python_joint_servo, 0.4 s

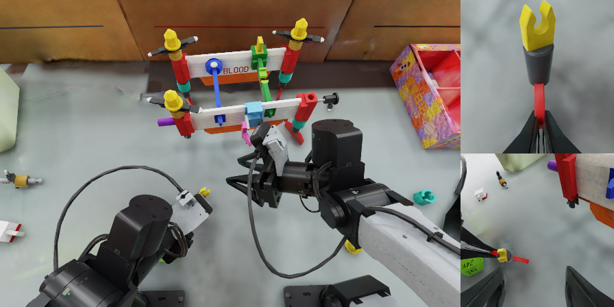R joints 11 69 26 2 -53 -16, 245 -15 127, 29 87 -40, 86 -43 -29, 54. L joints -31 34 16 -34 -5 23, 179 107 61, 57 -24 -78, -70 -65 -31, 7. Camera 80 6 553, 43 -1 -90, -3 -100 0
right.servo_j([0.196, 1.197, 0.445, 0.028, -0.916, -0.287])
right.gripper.move(0.054)
left.servo_j([-0.550, 0.600, 0.279, -0.589, -0.096, 0.397])
left.gripper.move(0.007)

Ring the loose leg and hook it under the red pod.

right.servo_j([0.137, 1.098, 0.590, -0.322, -0.826, -0.319])
right.gripper.move(0.055)
left.gripper.move(0.000)
